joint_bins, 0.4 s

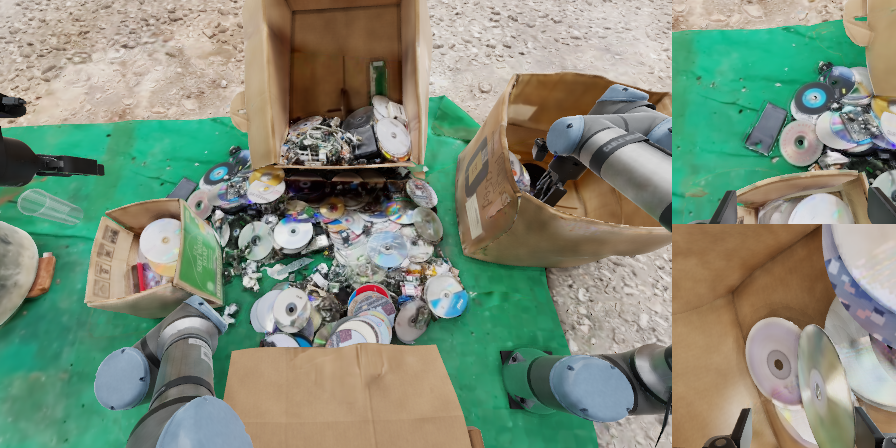R joints -87 -105 -101 -91 105 -63, 439 -513 129, -45 23 -86, 76 -41 -50, 69. L joints -44 -53 -110 -87 70 41, 372 533 406, 47 -1 -88, 0 -100 2, 88. Camera 58 28 889, 39 2 -92, 2 -100 -1

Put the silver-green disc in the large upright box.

125 128 149 106 127 125 204 128 128 128 128 128 128 255
